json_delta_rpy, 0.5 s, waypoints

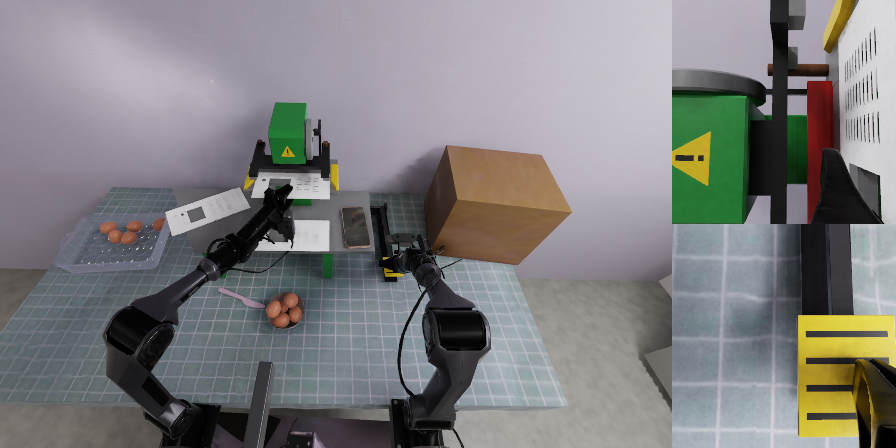R 416 -289 85, 47 1 -88, 2 -100 -1, 0. L 510 53 313, 87 -49 3, 2 -1 -100, 32. Camera -69 -65 893, 63 -2 -78, 0 -100 3

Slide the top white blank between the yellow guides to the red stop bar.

{"right": {"position": {"x": 0.0, "y": 0.0, "z": -0.1}, "rotation": {"roll": -0.1, "pitch": 0.1, "yaw": 0.1}}, "left": {"position": {"x": 3.4, "y": -3.6, "z": -9.1}, "rotation": {"roll": 1.0, "pitch": 1.5, "yaw": 0.0}, "grip": 0.00}}
